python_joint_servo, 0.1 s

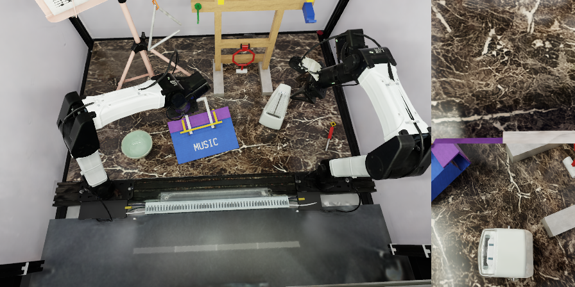R joints 6 75 73 -67 -34 -56, 272 -284 225, 26 58 -77, 91 -41 0, 74. L joints -56 108 89 -59 -21 -68, 272 101 117, 40 3 -92, 22 -97 6, 11. Camera -189 -3 878, 38 -1 -92, -4 -100 -1
right.servo_j([0.105, 1.307, 1.282, -1.166, -0.600, -0.976])
right.gripper.move(0.074)
left.servo_j([-0.977, 1.885, 1.554, -1.033, -0.368, -1.179])
left.gripper.move(0.011)

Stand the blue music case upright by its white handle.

right.gripper.move(0.075)
left.servo_j([-1.042, 1.739, 1.485, -0.912, -0.526, -1.109])
left.gripper.move(0.000)
